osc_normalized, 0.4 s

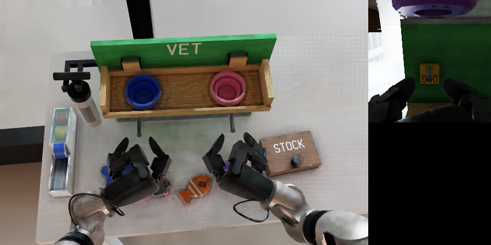R 336 -67 99, 100 -5 -4, 5 100 0, 37, tips -12 60 129, -14 106 127, -47 42 59. L 343 114 98, 100 -6 -3, -6 -100 -1, 37, tips 8 61 125, 9 107 133, 45 42 55. Camera 51 56 776, 43 -4 -90, -10 -100 0

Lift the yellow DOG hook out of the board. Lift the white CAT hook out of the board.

[0.078, 0.002, -0.006, -0.001, -0.001, 0.004, 0.29, 0.000, 0.000, 0.000, 0.000, 0.000, 0.000, 0.000, 0.000, 0.000, 0.085, -0.005, -0.005, 0.000, 0.000, 0.000, 0.29, 0.000, 0.000, 0.000, 0.000, 0.000, 0.000, 0.000, 0.000, 0.000]
